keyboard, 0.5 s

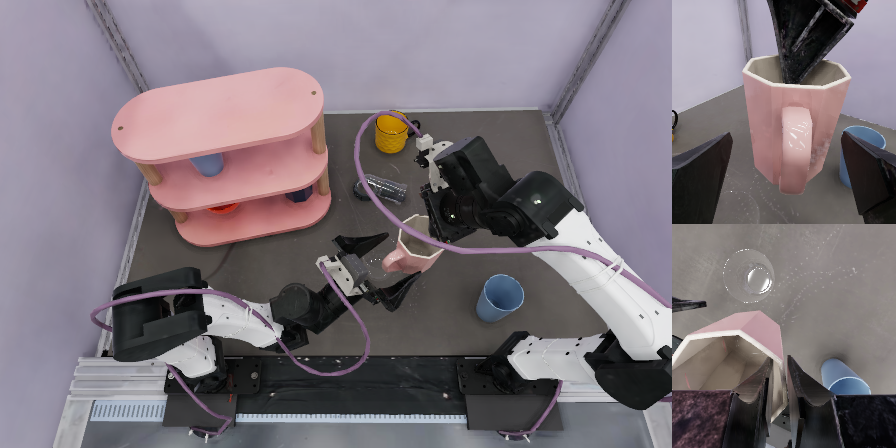R 152 676 373, -29 81 50, 89 4 45, 10. L 85 706 331, 78 -32 53, 56 -1 -83, 89. Camera 960, -3 87 49, 100 4 0

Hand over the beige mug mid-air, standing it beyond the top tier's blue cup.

R> d105 f66 w45 e16 x10 L> a102 f25 w8 i7 q13 j12
